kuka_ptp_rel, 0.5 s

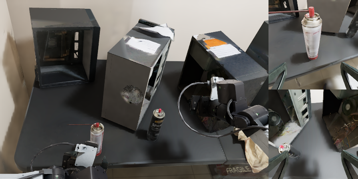R joints 22 54 64 -49 18 14, 276 -256 292, 81 -1 -58, -1 -100 -1, 98. L joints -82 40 19 -28 -56 -43, 162 151 129, 87 -25 -42, -28 -96 0, 98. Camera -258 158 862, 71 -19 -68, -12 -98 15

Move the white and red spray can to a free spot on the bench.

L: PTP_REL {A1 -2.32, A2 2.87, A3 -0.99, A4 2.86, A5 -1.97, A6 -1.19}
